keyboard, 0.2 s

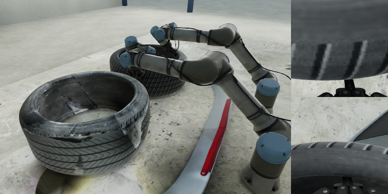R 250 582 1667, 61 71 36, 47 4 -88, 0. L -56 627 1274, 11 95 30, 94 -1 -33, 0. Camera 788, 0 51 86, 100 0 0

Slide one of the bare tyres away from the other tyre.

R> r1 w4 L> d2 w2 x1
